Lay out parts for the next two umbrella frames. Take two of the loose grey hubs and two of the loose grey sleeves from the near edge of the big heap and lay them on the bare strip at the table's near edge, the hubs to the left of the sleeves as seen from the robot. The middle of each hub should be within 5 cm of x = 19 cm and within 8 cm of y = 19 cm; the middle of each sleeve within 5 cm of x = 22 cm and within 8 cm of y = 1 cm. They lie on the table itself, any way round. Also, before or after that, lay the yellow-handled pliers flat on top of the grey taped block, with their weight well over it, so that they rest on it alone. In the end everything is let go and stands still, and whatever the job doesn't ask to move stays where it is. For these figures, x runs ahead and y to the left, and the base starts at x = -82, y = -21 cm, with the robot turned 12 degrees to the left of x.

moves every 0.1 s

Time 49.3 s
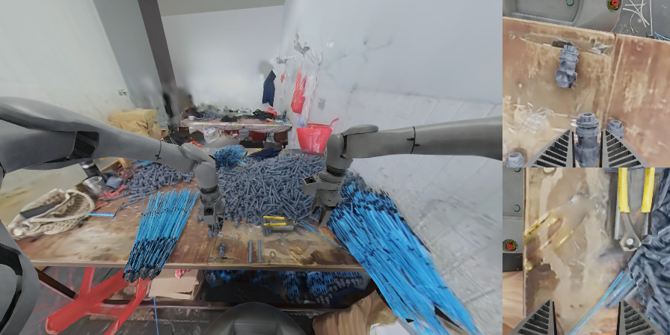C531 R573629355501600500496500600060e623526294 L461651356499600500401499485026e415512313 E500530

L487506458500511499500
L490510465500510499500e474509482
L493512471500508499500e479512485
L494509480499504500500
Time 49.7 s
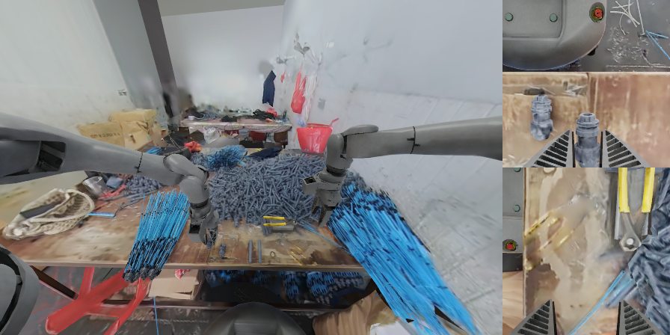C531 R573629355501600500496500600060e623526294 L456656342500600500400500500026e405515306 E500530

L498503492
hold
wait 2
L500510500
L500519500
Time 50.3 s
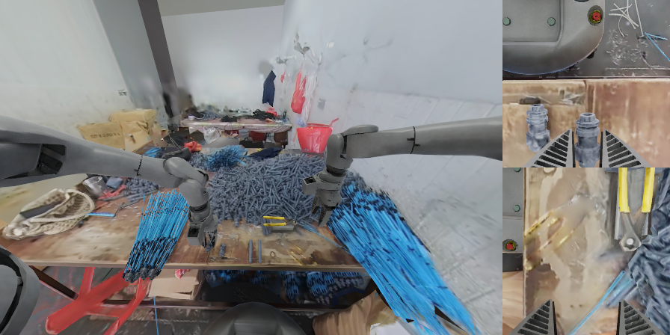C531 R573629355501600500496500600060e623526294 L456658340500600500400500501026e405516307 E500530

L500519499
L500514499
L500508500
L500503501
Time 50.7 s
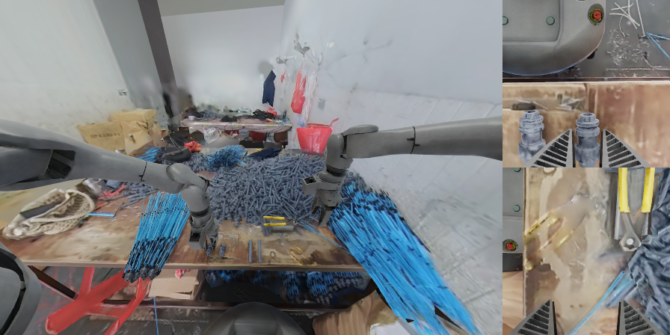C531 R573629355501600500496500600060e623526294 L456663340500600499400500501026e406519308 E500530

L500501501501499500516
L500500501501499500516
L499500500500500500509
hold
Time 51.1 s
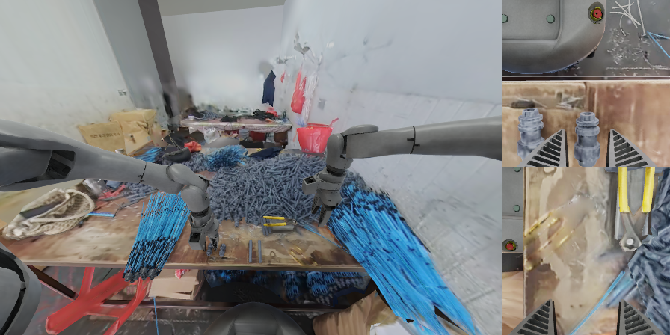C531 R573629355501600500496500600060e623526294 L456663341500600500400500501040e406518308 E500530

hold
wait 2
L501479500
L500458500
L500445503501500500516
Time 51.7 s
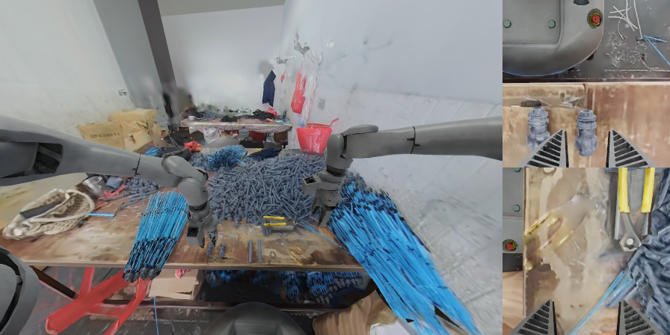C531 R573629355501600500496500600060e623526294 L456656339500600499400500501040e404515306 E500530

L501441504501500500516
L501447504501500499518
L500455504501500499512
L500474503501500500506
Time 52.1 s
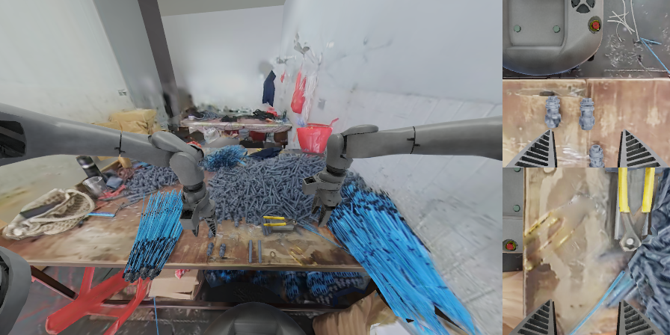C531 R573629355501600500496500600060e623526294 L456635340501600499400501501065e401505299 E500530

L501490503
L501498500
hold
hold
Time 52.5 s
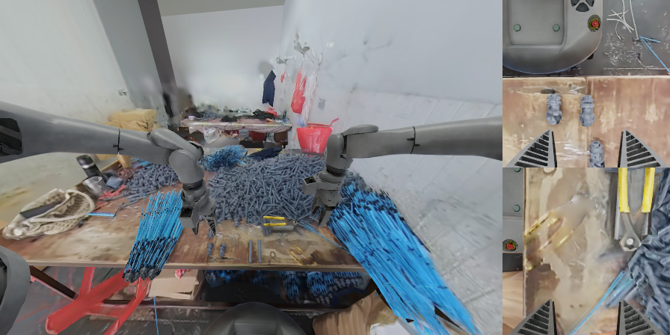C531 R573629355501600500496500600060e623526294 L456634340500600500400500501065e400504298 E500530

hold
hold
hold
hold
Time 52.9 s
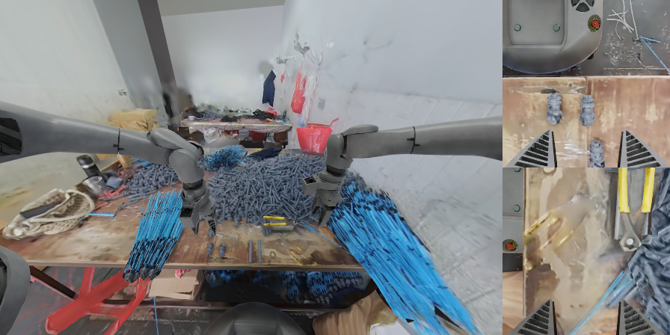C531 R573629355501600500496500600060e623526294 L456633340500600500400500501065e400504298 E500530

hold
hold
hold
hold
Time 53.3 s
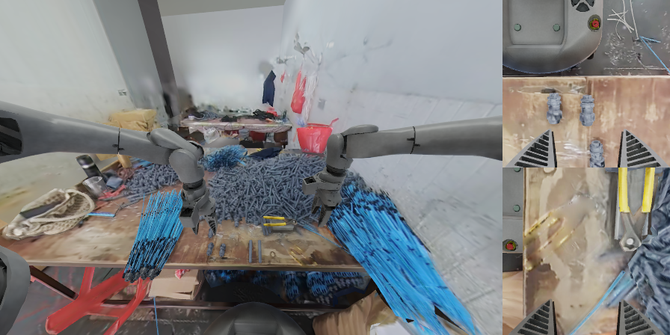C531 R573629355501600500496500600060e623526294 L456633340500600500400500501065e400504298 E500530

hold
hold
hold
hold
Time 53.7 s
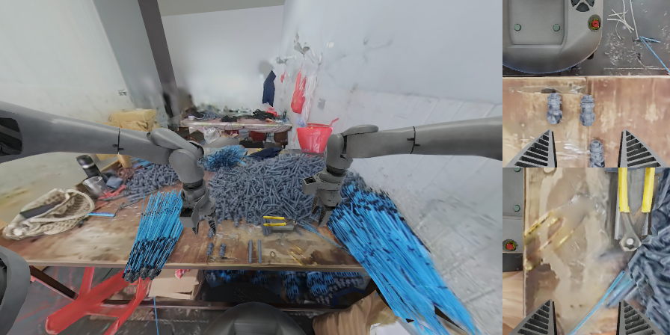C531 R573629355501600500496500600060e623526294 L456633340500600500400500501065e400504298 E500530

done
